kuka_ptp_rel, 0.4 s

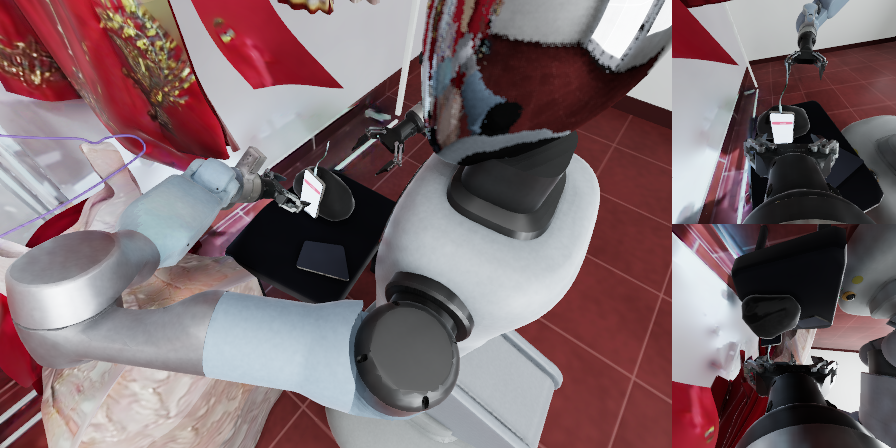R joints -143 11 80 99 -121 -32 56, 334 -296 609, 36 87 -33, -93 34 -11, 103. L joints 141 64 -92 -91 -63 7 33, 435 -132 582, -9 -71 -70, -96 24 -11, 103. Camera -5 327 1297, 33 -48 -81, -83 -56 -1

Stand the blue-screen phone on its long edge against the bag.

R: GRIP(103.6)
L: PTP_REL {A1 -2.74, A2 3.17, A3 3.63, A4 0.89, A5 8.49, A6 -3.36, A7 6.43}
L: GRIP(103.6)
